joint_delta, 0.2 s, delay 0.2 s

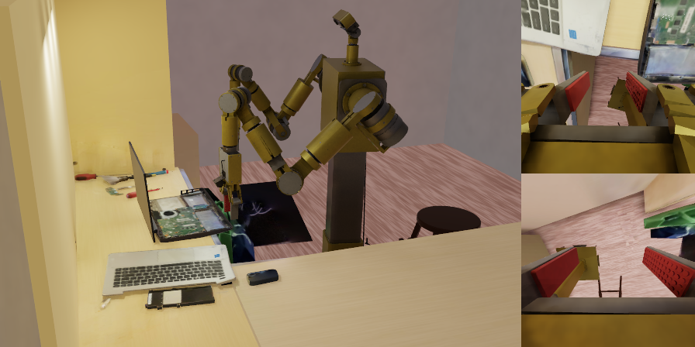R joints -59 84 -107 115 25 -142 -146, 412 -428 43, -1 2 -100, -4 -100 -2, 83. L joints -136 -85 105 -102 -24 143 -45, 462 447 111, 0 1 -100, 30 -95 0, 53. Torso joints 375. Base. Camera 499 2119 848, -7 -94 -34, -100 8 0

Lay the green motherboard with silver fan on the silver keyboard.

L500500500500500500500502 B506485486
